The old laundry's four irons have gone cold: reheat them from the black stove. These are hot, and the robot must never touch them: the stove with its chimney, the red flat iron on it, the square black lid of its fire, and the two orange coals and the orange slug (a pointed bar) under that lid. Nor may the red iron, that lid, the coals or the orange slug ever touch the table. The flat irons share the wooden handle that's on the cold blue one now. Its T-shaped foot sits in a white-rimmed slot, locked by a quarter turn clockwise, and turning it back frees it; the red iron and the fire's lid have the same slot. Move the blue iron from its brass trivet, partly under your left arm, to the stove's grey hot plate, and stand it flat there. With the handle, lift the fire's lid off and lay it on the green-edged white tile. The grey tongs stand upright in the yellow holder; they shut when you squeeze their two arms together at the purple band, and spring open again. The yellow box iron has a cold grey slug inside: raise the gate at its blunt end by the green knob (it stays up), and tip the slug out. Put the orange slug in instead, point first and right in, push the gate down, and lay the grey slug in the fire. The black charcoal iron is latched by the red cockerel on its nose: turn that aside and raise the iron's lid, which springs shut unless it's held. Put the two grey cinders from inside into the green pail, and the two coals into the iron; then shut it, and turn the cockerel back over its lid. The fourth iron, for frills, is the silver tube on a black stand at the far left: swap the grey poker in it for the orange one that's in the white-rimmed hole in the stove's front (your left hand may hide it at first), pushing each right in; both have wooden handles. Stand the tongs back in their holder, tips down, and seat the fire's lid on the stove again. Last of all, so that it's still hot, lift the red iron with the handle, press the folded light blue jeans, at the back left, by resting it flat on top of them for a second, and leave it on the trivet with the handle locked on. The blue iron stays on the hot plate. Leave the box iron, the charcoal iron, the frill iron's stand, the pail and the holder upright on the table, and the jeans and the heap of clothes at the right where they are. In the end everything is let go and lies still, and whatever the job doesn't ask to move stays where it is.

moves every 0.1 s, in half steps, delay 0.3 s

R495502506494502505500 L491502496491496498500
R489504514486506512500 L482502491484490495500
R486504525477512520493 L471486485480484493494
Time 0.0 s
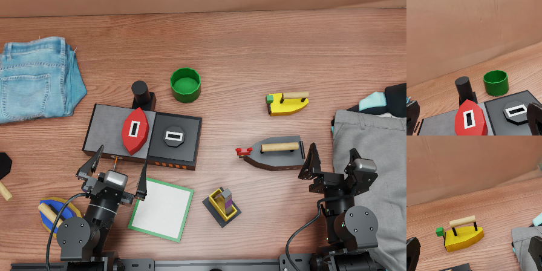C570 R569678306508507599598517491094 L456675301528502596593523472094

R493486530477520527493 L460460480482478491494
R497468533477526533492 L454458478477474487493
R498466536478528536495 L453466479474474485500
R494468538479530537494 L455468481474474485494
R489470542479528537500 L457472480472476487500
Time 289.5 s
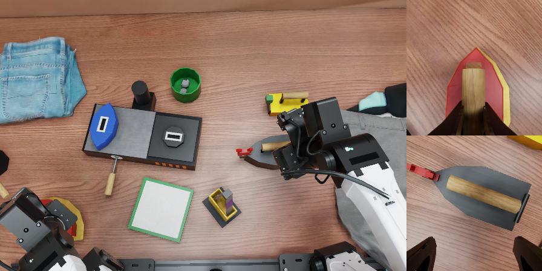C570 R547689306485594529589500545068 L407705273458584535565502576016

L504506498
L504506498
L504506498
L504506498
L504506498
L502506497
L502506497
L504506498
L504506498
L502506497
L502506497498500496539
L501506498498500496539
L500500500500500497528
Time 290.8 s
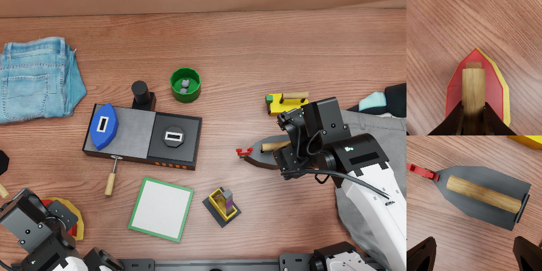C570 R547689306485594529589500545068 L407705273457583535565501576016

L496490502
L496488502
L495488504
L493488502
L493456502497500498505
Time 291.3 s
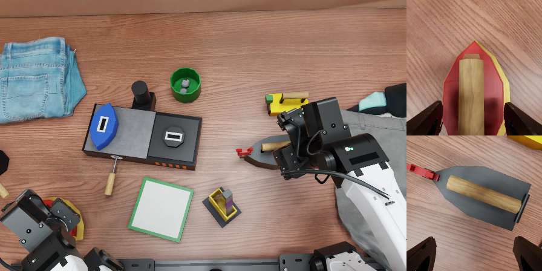C570 R547689306485594529589500545068 L409707272460585534565501576055

L494426501493500492505
L491400508492502491508
L490398510492502491506
L491400508490504490508
L492402507490504490506
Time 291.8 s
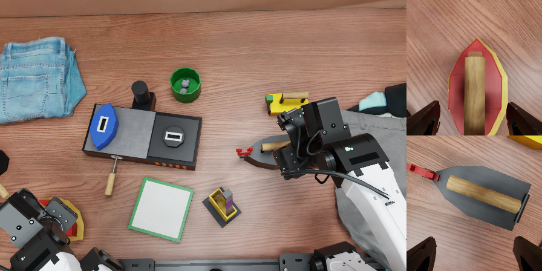C570 R547689306485594529589500545068 L409698271465589529564500576062

L491434508494504495500
L490466510
L498490503
L499494502
L498492503
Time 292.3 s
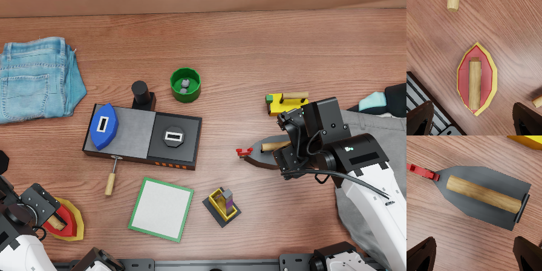C570 R547689306485594529589500545068 L408683272473594522564500576070

L498492503
L498492503
L499496502
hold
hold
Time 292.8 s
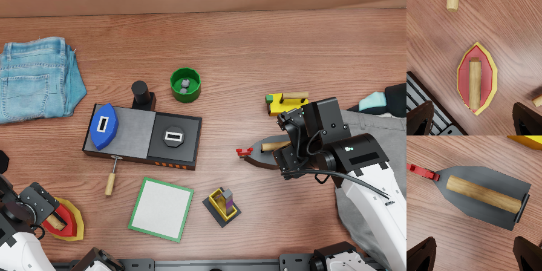C570 R547689306485594529589500545068 L408683272473594522565501576070

hold
hold
hold
hold
hold
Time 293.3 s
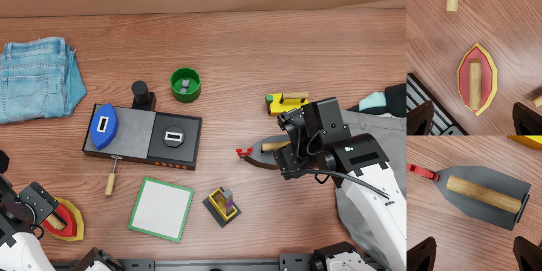C570 R547689306485594529589500545068 L408682272473594522566501575070

hold
hold
hold
hold
hold
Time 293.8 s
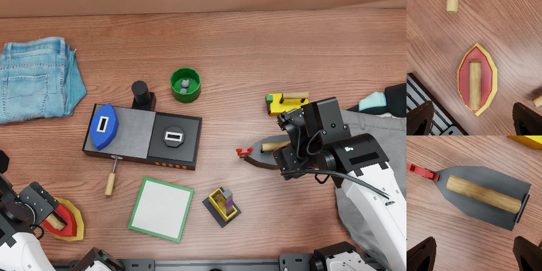C570 R547689306485594529589500545068 L408682272473594522566501575070

hold
hold
hold
hold
hold
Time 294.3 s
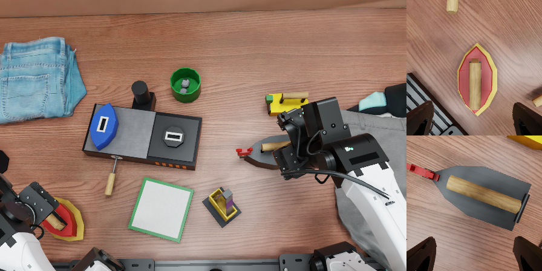C570 R547689306485594529589500545068 L408682272473594522566501575070

done
